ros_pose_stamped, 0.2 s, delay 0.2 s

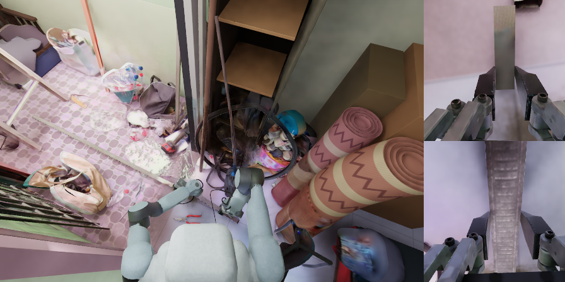R 345 -101 35, 17 26 -95, -85 53 0, 32. L 458 179 45, 14 39 -91, 85 -53 -9, 19. Camera 26 -12 1563, 49 -3 -87, -2 -100 2
right_pose: {position: {x: 0.3447, y: -0.1005, z: 0.0346}, orientation: {x: -0.478, y: 0.864, z: 0.075, w: 0.137}}
right_gripper: {position: 0.0317}
left_pose: {position: {x: 0.4577, y: 0.1787, z: 0.0448}, orientation: {x: -0.859, y: -0.466, z: -0.159, w: 0.141}}
left_gripper: {position: 0.0192}

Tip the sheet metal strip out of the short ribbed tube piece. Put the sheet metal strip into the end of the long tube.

right_pose: {position: {x: 0.3498, y: -0.0930, z: 0.0292}, orientation: {x: -0.496, y: 0.854, z: 0.076, w: 0.136}}
right_gripper: {position: 0.0262}
left_pose: {position: {x: 0.4592, y: 0.1815, z: 0.0444}, orientation: {x: -0.855, y: -0.474, z: -0.158, w: 0.142}}
left_gripper: {position: 0.0136}
